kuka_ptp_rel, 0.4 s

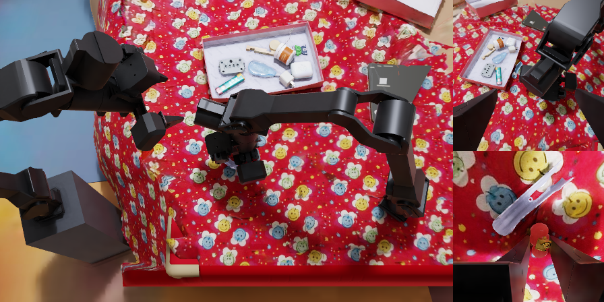R joints 21 116 81 -52 3 -31, 127 -52 20, 5 2 -100, 97 22 5, 20. L joints 2 70 74 -45 1 0, 131 87 285, 27 -70 -66, -93 -38 2, 86. Camera -217 -28 934, 35 2 -94, 0 -100 -2

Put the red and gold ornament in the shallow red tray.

R: PTP_REL {A1 -0.10, A2 -0.68, A3 1.57, A4 -2.36, A5 -0.44, A6 -0.09}
R: GRIP(0.0)
